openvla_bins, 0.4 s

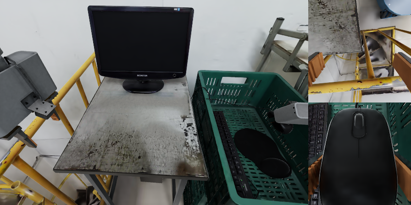R 474 69 551, 5 29 95, 100 6 -7, 56. L -248 59 329, 1 74 67, -17 66 -73, 68. Base. Camera 482, -1 -75 -66

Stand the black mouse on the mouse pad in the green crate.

137 178 194 128 128 128 191 128 128 128 128 128 128 253 128 128 128
